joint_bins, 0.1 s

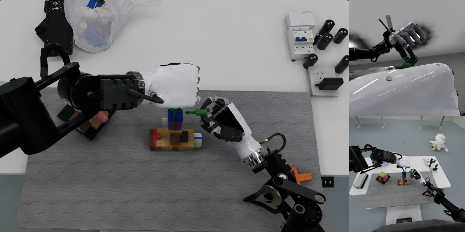R joints 20 -10 54 61 -46 21 29, 439 -51 255, 8 65 76, 99 2 -12, 13, tips -55 118 183, -63 158 202, -63 120 151, -83 124 141, -103 129 132. L joints -94 24 3 -74 124 0 -27, 458 8 295, 18 1 -98, 3 -100 0, 35, tips 36 110 188, 38 181 198, 43 127 147, 64 131 139, 85 135 132. Camera 150 3 977, 36 1 -93, 2 -100 0

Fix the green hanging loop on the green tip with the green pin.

128 128 128 128 128 128 128 0 128 128 128 128 128 128 128 128 128 128 128 128 128 128 128 129 127 128 129 128 129 128 0 128 128 128 128 128 128 128 128 128 128 128 128 128 128 128
